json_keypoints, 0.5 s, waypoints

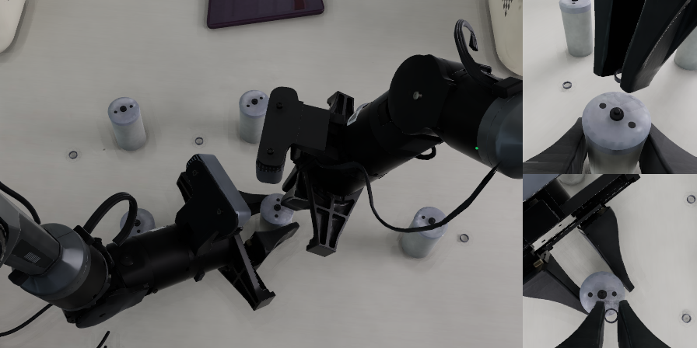R 293 -63 93, 8 42 -91, 98 -18 0, 12. L 289 -45 39, 47 -79 -40, -86 -51 0, 35. Camera -2 -6 701, 46 -3 -89, -1 -100 3
{"right": {"points": [283.3, -112.8, 201.3, 277.1, -59.8, 92.7, 308.3, -65.5, 92.7]}, "left": {"points": [232.7, 49.8, 87.4, 265.0, -58.6, 38.9, 312.1, -30.9, 39.1]}}

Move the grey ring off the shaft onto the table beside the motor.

{"right": {"points": [279.9, -127.5, 208.9, 272.4, -73.3, 101.0, 303.0, -78.2, 100.8]}, "left": {"points": [232.7, 49.8, 87.4, 268.8, -56.4, 38.9, 308.3, -33.1, 39.1]}}
